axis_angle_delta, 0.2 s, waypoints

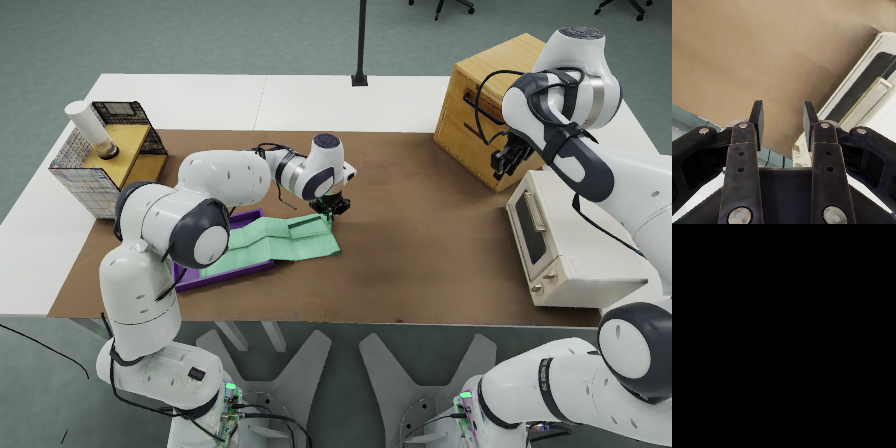R 453 -376 338, 0 0 -100, 51 -86 0, 33. L 533 63 26, 1 0 -100, -3 -100 0, 12. Camera -165 16 1008, 56 2 -83, 3 -100 -1

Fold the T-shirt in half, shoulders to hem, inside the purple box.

right position: 0.0 0.0 0.0
left position: 0.0 0.0 0.0; gripper: 0.0
